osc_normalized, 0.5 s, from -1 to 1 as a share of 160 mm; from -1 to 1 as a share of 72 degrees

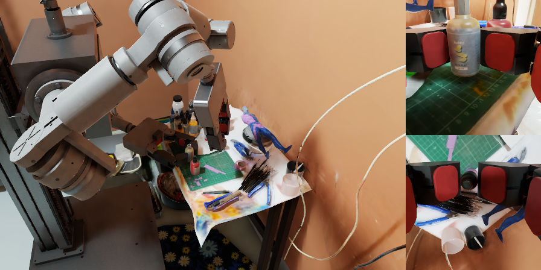R 453 -67 174, 28 19 -94, 49 82 30, 2. L 357 4 41, 70 -71 -9, -72 -70 -5, 3. Camera 139 -895 884, 22 75 -62, 96 -27 0

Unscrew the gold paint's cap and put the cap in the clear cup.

[0.415, -0.232, -0.050, 0.053, 0.020, -0.254, 1.00, 0.007, -0.010, -0.048, -0.004, 0.000, -0.001, 0.21]
